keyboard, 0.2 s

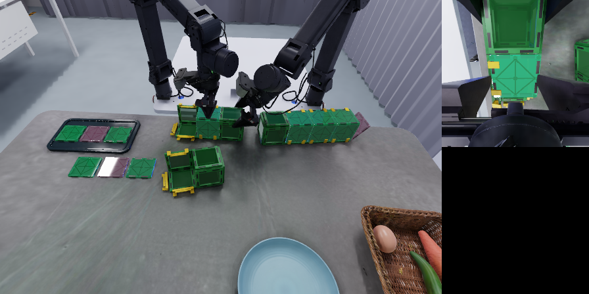R -32 462 599, 0 100 -7, -7 -7 -99, 70. L 54 483 594, -67 74 4, -7 -1 -100, 81. Camera 560, 1 73 69, 100 -1 0

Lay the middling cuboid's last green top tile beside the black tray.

R> a1 r1 s7 x21 L> f1 s2 x31
